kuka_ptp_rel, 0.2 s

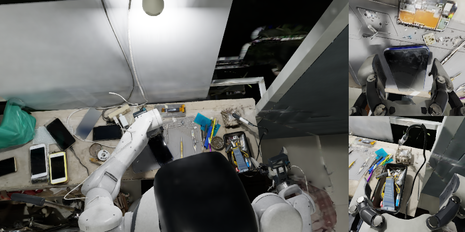R joints -157 -82 130 -132 -64 -36 -2, 247 -347 202, 93 24 -27, 26 -97 2, 126. L joints 63 -78 -46 -77 57 57 -86, 395 121 22, 1 0 -100, 36 -93 0, 84. Camera 33 38 1364, 32 -2 -95, -8 -100 -1

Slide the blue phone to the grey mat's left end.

L: PTP_REL {A1 0.36, A2 -0.46, A3 -0.33, A4 0.85, A5 -0.28, A6 -0.54, A7 1.02}
L: GRIP(84.2)
